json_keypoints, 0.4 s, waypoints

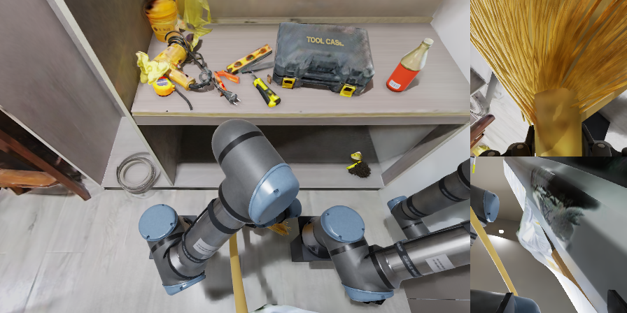R -170 -362 -294, -46 84 29, -87 -35 -34, 88. L 127 43 -466, 12 68 -72, -74 -42 -52, 45. Camera -193 35 622, 50 1 -87, 1 -100 -1
{"right": {"points": [-115.6, -463.2, -328.8, -123.4, -343.3, -275.2, -217.1, -381.3, -312.1]}, "left": {"points": [111.9, -38.9, -378.8, 102.6, 28.9, -482.5, 150.6, 56.2, -448.7]}}

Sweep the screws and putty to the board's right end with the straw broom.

{"right": {"points": [-115.5, -462.9, -329.1, -123.6, -343.2, -275.3, -217.2, -381.3, -312.2]}, "left": {"points": [81.2, -24.2, -380.2, 85.9, 52.1, -473.6, 104.3, 62.9, -460.5]}}
